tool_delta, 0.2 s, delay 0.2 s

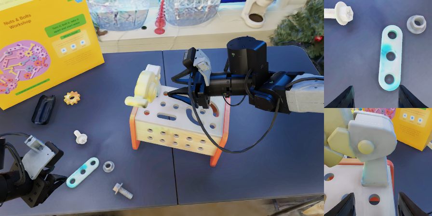R 37 443 363, -91 36 22, 21 -6 98, 46. L -267 566 174, 34 82 45, 81 -1 -59, 46. Camera 631, 1 83 56, 100 -1 0

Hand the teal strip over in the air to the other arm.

R500500500500500500499 L497514502492505510501
